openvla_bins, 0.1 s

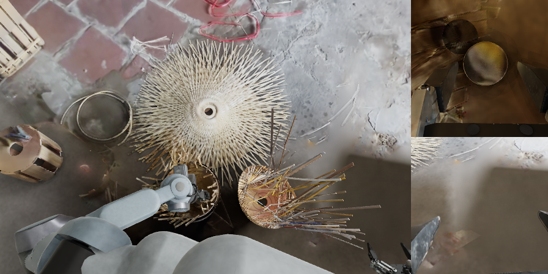R 556 329 906, 1 -57 82, 100 -1 -2, 101. L -26 243 1125, 20 30 93, 97 -20 -14, 63. Camera 1187, 0 -34 -94

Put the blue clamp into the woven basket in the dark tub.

128 128 128 128 128 128 255 124 123 113 128 128 128 163
